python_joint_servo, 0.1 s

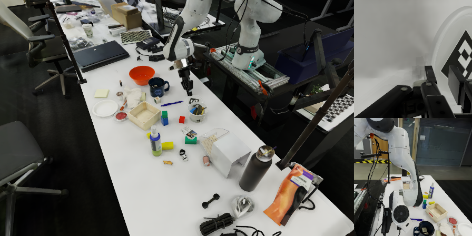R joints 16 45 -29 -135 84 124 -86, 374 -21 24, 0 57 -82, 1 82 57, 20. Camera 907 817 848, -32 -61 -73, -88 47 0
arm.servo_j([0.276, 0.777, -0.511, -2.349, 1.459, 2.168, -1.510])
arm.gripper.move(0.020)

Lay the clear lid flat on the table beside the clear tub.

arm.servo_j([0.273, 0.780, -0.512, -2.345, 1.456, 2.165, -1.511])
arm.gripper.move(0.019)
